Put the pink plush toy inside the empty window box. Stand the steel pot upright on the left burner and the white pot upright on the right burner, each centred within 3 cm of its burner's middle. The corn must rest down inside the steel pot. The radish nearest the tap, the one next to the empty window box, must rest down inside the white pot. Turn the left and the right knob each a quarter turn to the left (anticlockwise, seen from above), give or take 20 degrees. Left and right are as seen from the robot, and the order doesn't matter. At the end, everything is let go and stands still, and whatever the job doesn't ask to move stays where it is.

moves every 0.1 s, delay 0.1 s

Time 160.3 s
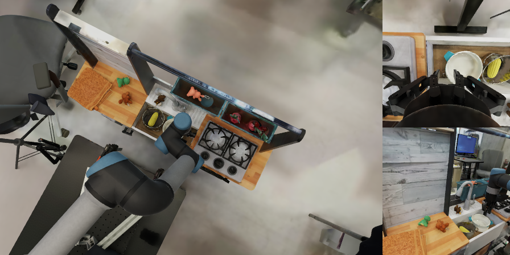C583 R487869286498600492410502544039

hold
hold
hold
R499504500500500500487
R499508500501500500487
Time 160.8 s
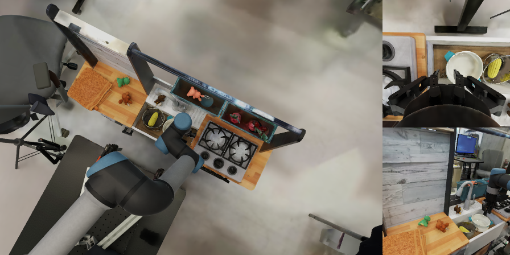C583 R488869286498600492410502544039

R499512500501500500487
R499515499
R498516498
R498515498
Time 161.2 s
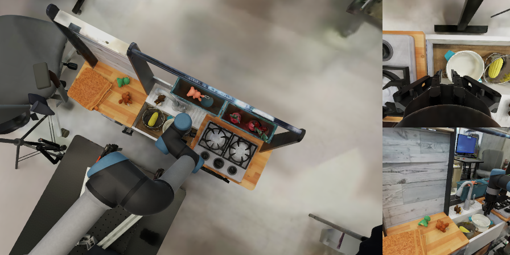C583 R488870286498600493410502544026

R498515498
R498514498
R498513498
R498512498
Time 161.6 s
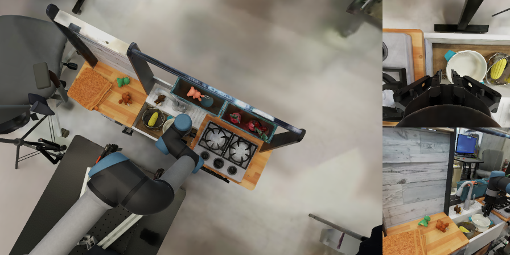C583 R488873286498600493410502544026

R497511498
R497511498
R497510498
R497510498
